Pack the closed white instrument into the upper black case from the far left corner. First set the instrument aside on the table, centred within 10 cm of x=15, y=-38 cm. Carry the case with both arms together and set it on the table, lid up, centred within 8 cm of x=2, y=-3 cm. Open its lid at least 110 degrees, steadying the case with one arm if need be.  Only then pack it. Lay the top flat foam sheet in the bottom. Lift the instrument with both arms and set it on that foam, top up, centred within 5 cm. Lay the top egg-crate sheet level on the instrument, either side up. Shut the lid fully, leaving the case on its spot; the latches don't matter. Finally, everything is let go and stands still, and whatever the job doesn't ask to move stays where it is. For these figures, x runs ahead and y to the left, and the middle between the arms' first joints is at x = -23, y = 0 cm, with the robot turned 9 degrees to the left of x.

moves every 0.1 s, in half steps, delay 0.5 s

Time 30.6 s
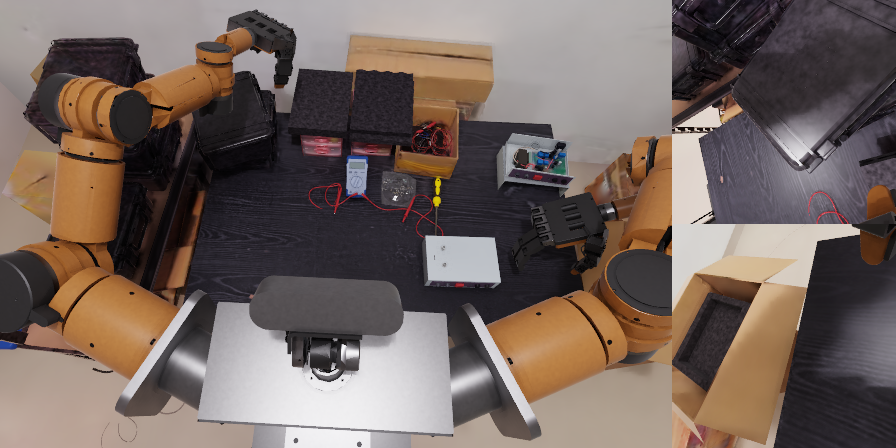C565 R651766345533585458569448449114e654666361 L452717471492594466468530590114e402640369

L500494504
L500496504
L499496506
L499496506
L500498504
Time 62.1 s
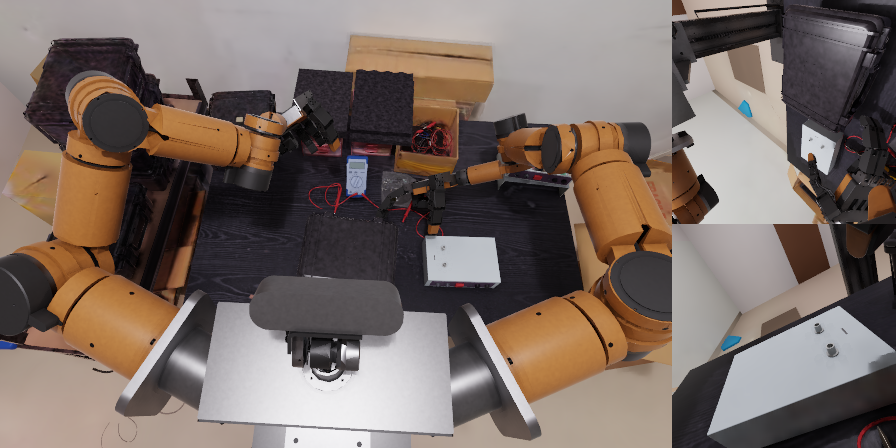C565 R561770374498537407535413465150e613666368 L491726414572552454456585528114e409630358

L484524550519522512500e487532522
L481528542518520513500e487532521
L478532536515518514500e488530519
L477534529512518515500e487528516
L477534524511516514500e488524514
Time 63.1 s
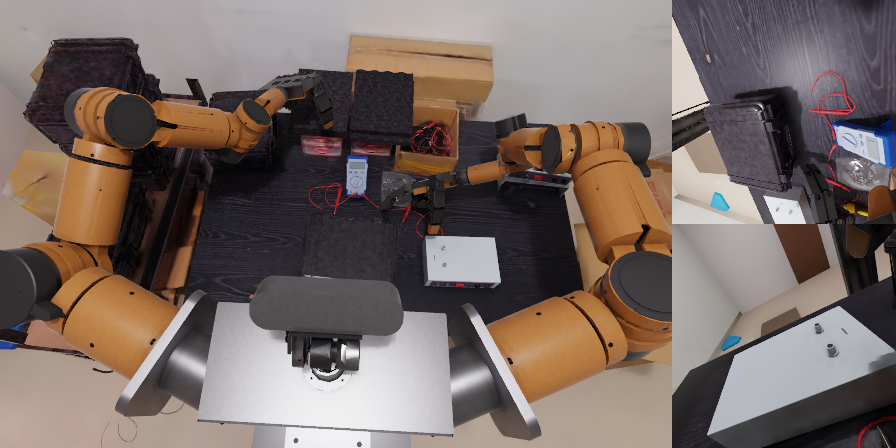C565 R561770374498537407535413465150e613666368 L487734443541580457465558574114e403646371

hold
hold
hold
hold
R498506490
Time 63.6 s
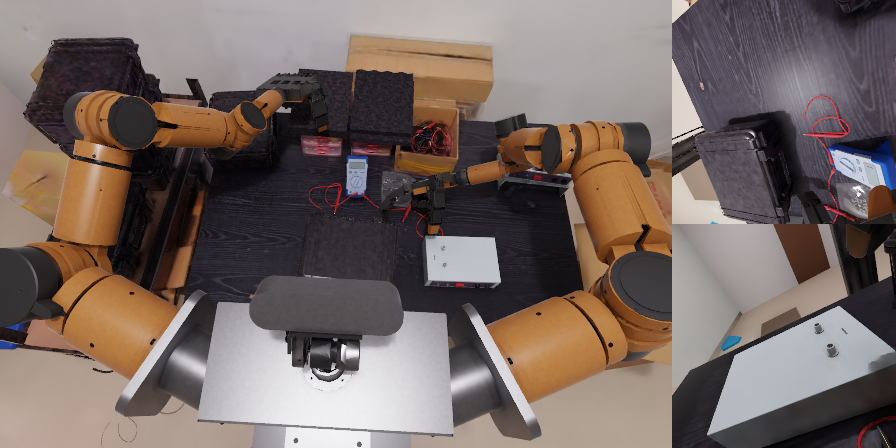C565 R561770374498537407535413465150e613666368 L483739446533585458467552579114e401649373

R495512479
R494512477
R496506485
R497498483
R496492478
R497482487
R499474497
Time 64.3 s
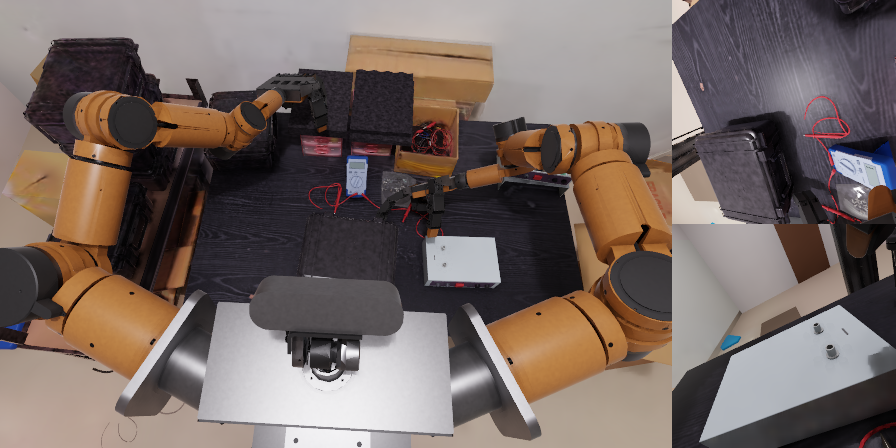C565 R560771371499537407536413465150e613666368 L483739446532585458467552579114e401649373

R499476502
R499476502
R502474501
R502474501
R499474502
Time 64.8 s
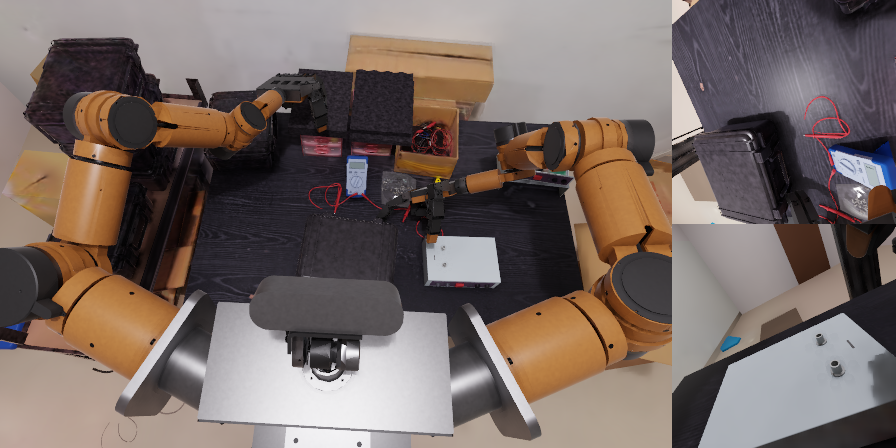C565 R559769367499537407536413465150e613663368 L483739446532585458467552579114e401649373

R499472502
R499470502
R501476503
R505484512500490504500
R508486520501482507500
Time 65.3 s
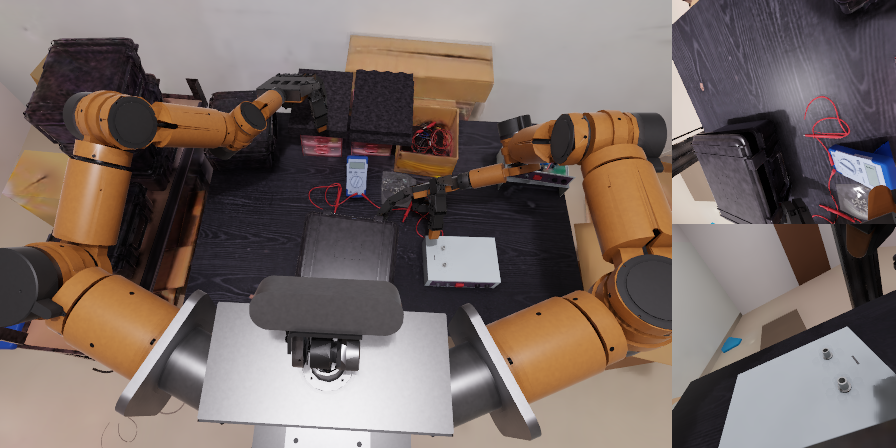C565 R559763367498537407536413465150e613656367 L483739446532585458467552579114e401649373

R509492518504482506500
R506484510502486505500
R505476503501490507500
R504474500501490507500
R506474501502492505500
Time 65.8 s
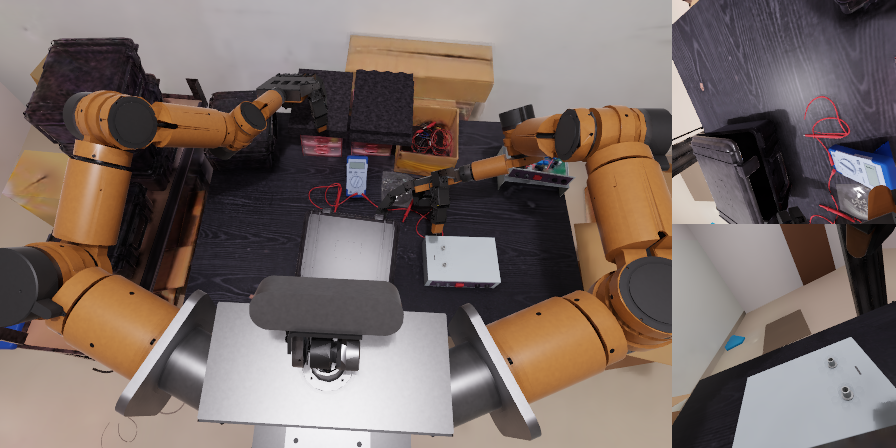C565 R560756369502537407539414467150e614653366 L483739446532585458467552579114e401649373

R504480502502494505500
R501478498500492504500
R501476494499492506500
R501474494501492507500
R504474493501492507500
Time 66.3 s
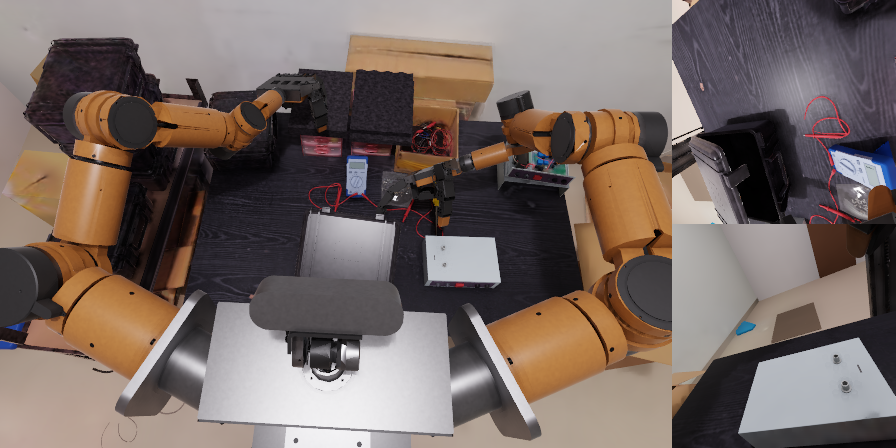C565 R561751371511539408548417471150e613656367 L483739446532585458467552579114e401649373

R503476495499492506500
R500476491500492504500
R500476487501492507500
R500476487500492509500
R500478487499492506500
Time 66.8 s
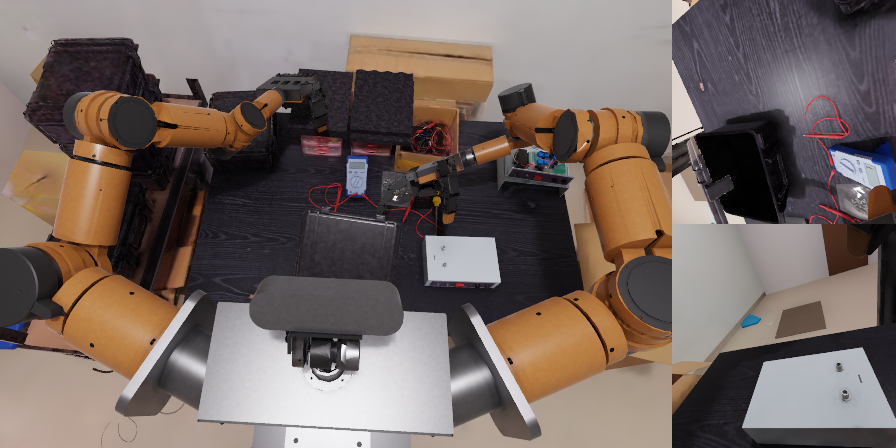C565 R562744369515539409555420475150e614654367 L483739446532585458467552579114e401649373

R499480488500492504500
R498480486499492506500
R498482481499492506500
R497482479501492507500
R497480479501490507500
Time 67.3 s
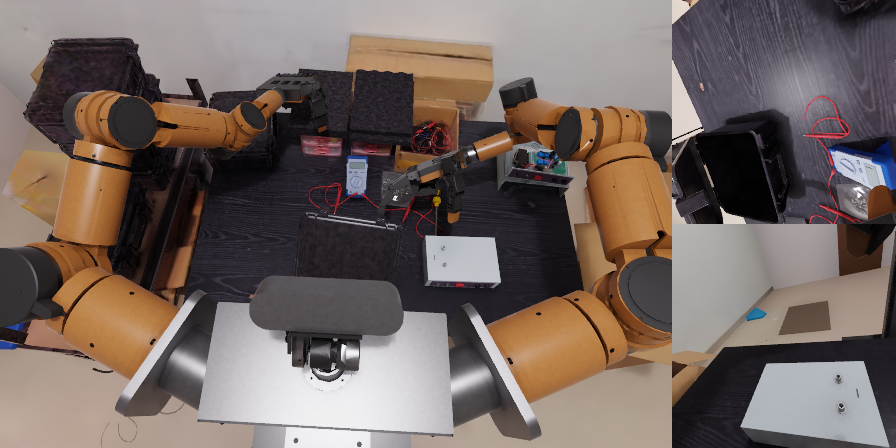C565 R562738366520540411562424479150e614653367 L483739446532585458467552579114e401649373

R497482483499492506500
R496488480499492506500
R494488477499492506500
R495488475497492505500
R497488476497492505500
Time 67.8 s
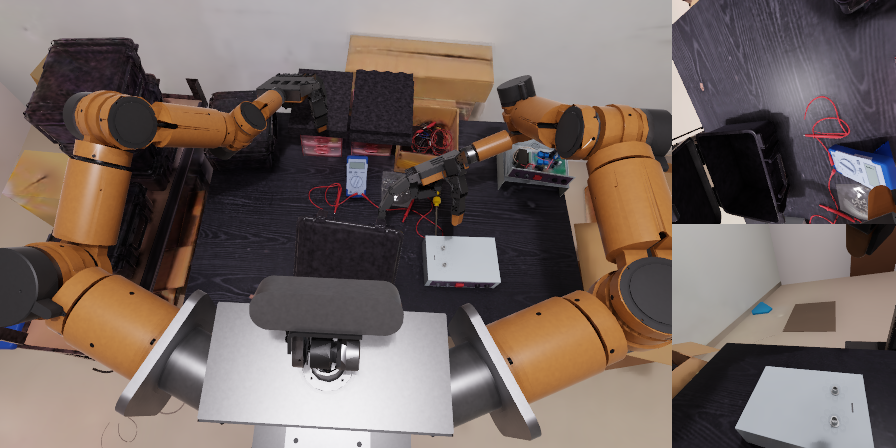C565 R562733362524542413568428484150e613651366 L483739446532585458467552579114e401649373

R496488478500494504500
R494490477500492504500
R495492475499492506500
R495494475499492506500
R493492474497492505500
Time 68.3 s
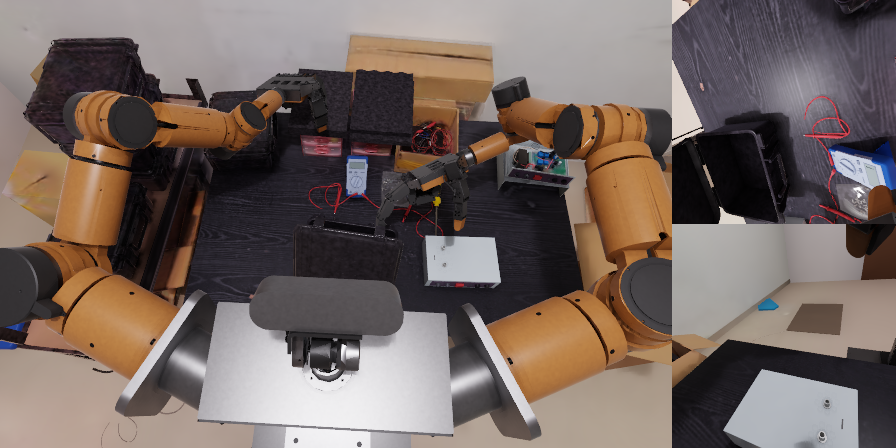C565 R560729356529542414573432491150e612650366 L483739446532585458467552579114e401649373

R494492477497492505500
R494496477497492505500
R493498474499492506500
R494498472499492506500
R494498472498492504500
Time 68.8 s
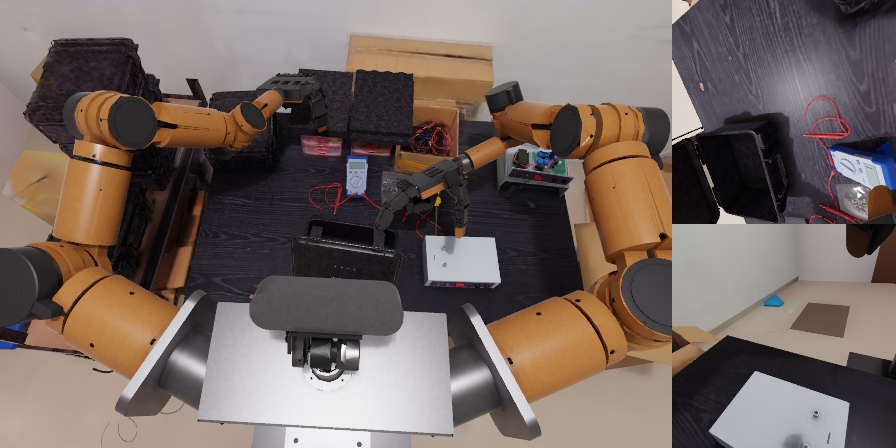C565 R559727349533543416576436497150e610649365 L483739446532585458467552579114e401649373

R494500477498494504500
R493502479498494504500
R495502479498494504500
R496502480498496504500
R496502482498496504500
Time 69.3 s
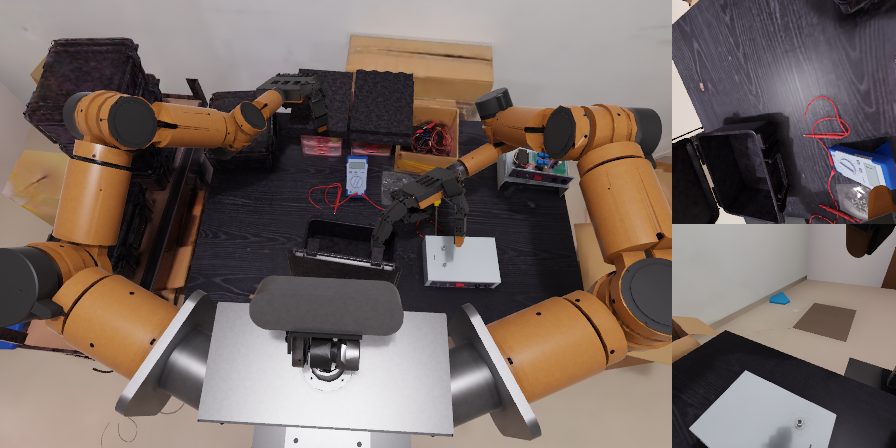C565 R557726342537544418580440503150e607650365 L483739446532585458467552579114e401649373

R495502484
R496502487499496502500
R496502489
R496502489499498502500
R498502490
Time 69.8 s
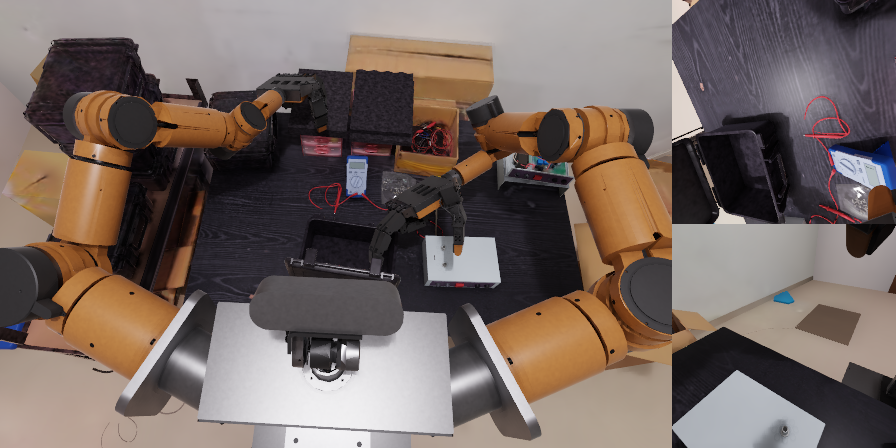C565 R556726337539544419582443508150e605651365 L483739446532585458467552579114e401649373

R503490490499496502500
R507480490498494504500
R508476488500496504500
R506484492
R503494499
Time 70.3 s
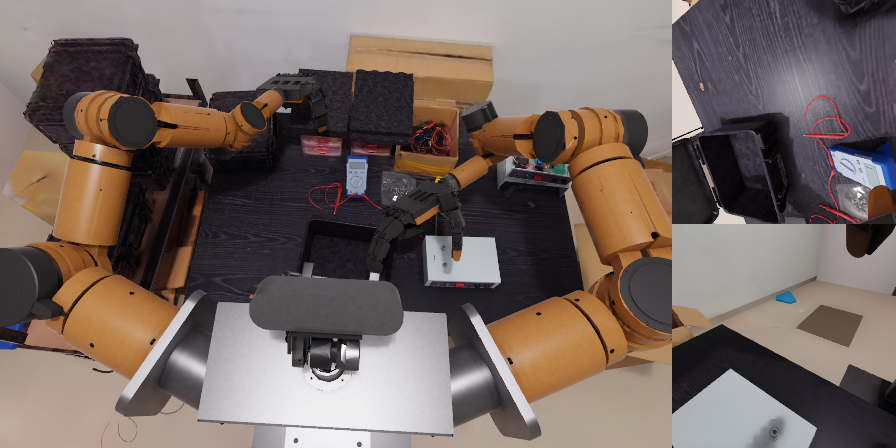C565 R555727333540544420582444511150e603652365 L483739446532585458467552579114e401649373

hold
hold
hold
R506506505e505506503
R522524518505504503500e524514510
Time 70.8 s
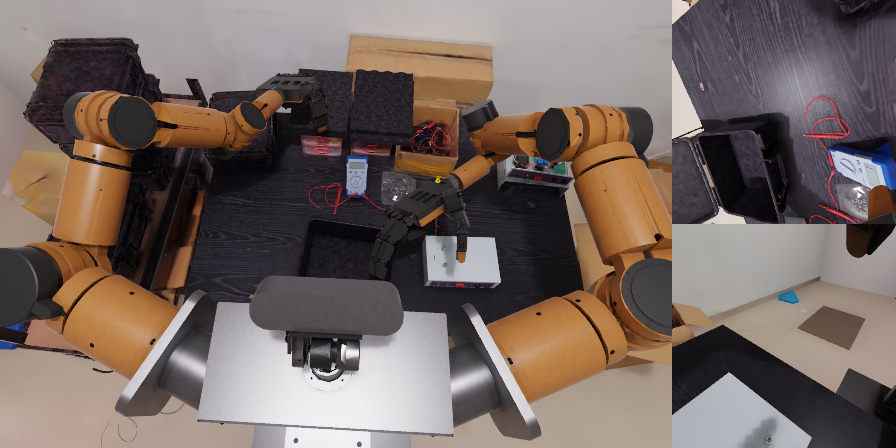C565 R556723331542545421583446514150e604649364 L483739446532585458467552579114e401649373

R547546535513512505500e550520516
R575566547520518505500e574526517
R601582553525522504500e595532516
R623592553527524500500e611536511
R647598547530524497500e621536500
R667598537533524492500e624530489
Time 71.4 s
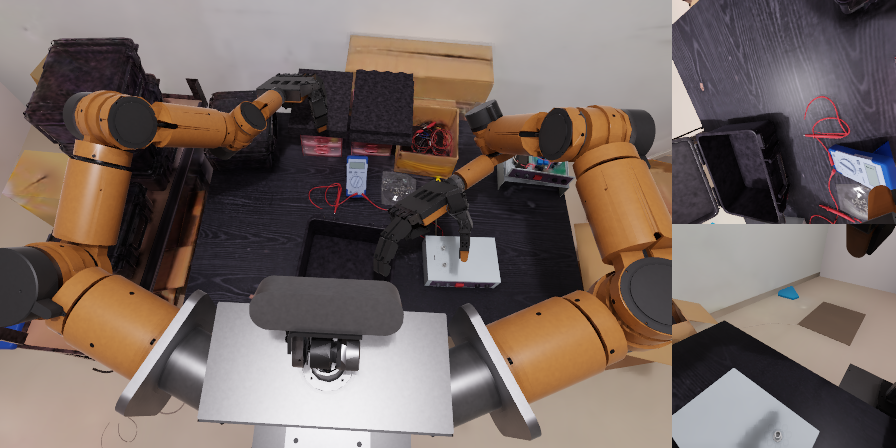C565 R560726334539549422584447510150e608652365 L483739446532585458467552579114e401649373

R680592521533522488500e621522478
R685580506532518485500e615514468
R682562495530514481500e602504462
R668546486526512480500e585496460
R642530480521508481500e568492463
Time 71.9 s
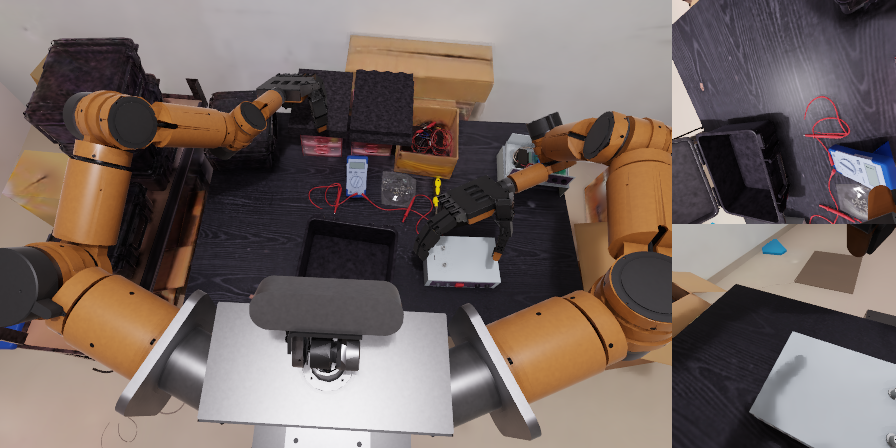C565 R592751347524570433584450479150e635659367 L483739446532585458467552579114e401649373

R609516479514504485500e548492471
R564508488509504491500e527496482
R523502494e511500492
R504500497
hold
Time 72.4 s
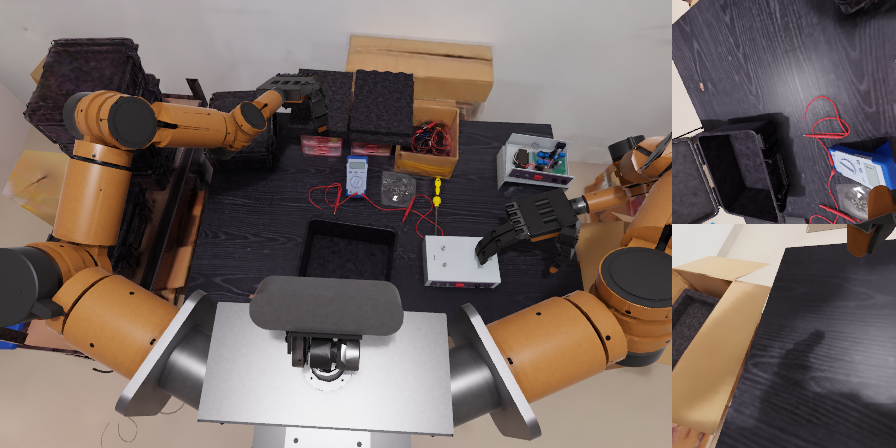C565 R639768347528583452572448454150e661662359 L483739446532585458467552579114e401649373

hold
hold
L500502500500500500522
L500504500500500500522
L499514502500500500508
